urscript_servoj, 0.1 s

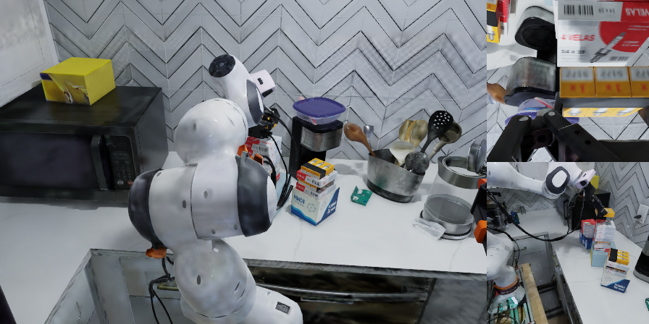R joints -25 -28 17 -131 -15 147 32, 567 -95 345, 61 -36 -71, 51 86 0, 73. Camera -502 21 835, 86 -5 -51, -5 -100 1
servoj([-0.4419, -0.4900, 0.2950, -2.2777, -0.2616, 2.5598, 0.5640])
rq_move(44)

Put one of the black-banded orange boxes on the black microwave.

servoj([-0.4365, -0.4807, 0.2912, -2.2671, -0.2577, 2.5531, 0.5580])
rq_move(157)
